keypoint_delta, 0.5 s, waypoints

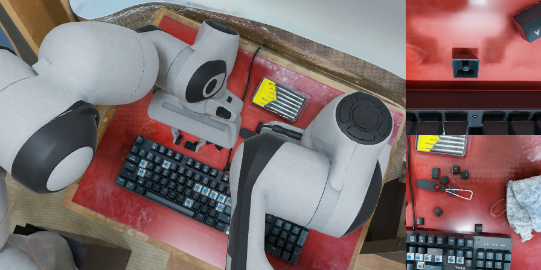R 185 863 165, -2 100 0, 94 2 -34, 78. L -36 1094 254, -25 73 -63, 92 -1 -38, 29. Camera 1166, 0 97 24, 100 0 0

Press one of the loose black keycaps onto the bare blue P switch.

R500500500496500501504500498 L513539520494486485486486491
